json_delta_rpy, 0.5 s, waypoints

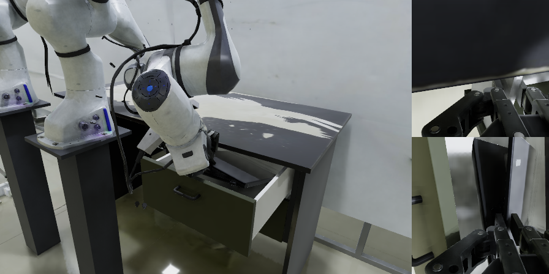R 66 -661 318, 68 11 -73, 74 -11 67, 13. L 113 -490 269, -24 -35 -91, 9 -94 34, 20. Camera -475 -1017 665, 76 52 -39, 57 -82 3

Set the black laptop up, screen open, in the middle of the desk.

{"right": {"position": {"x": 0.0, "y": -0.4, "z": 6.3}, "rotation": {"roll": 0.3, "pitch": 0.2, "yaw": -0.2}, "grip": 0.05}, "left": {"position": {"x": -29.9, "y": -1.5, "z": 0.9}, "rotation": {"roll": 0.2, "pitch": 1.3, "yaw": 0.0}, "grip": 0.00}}
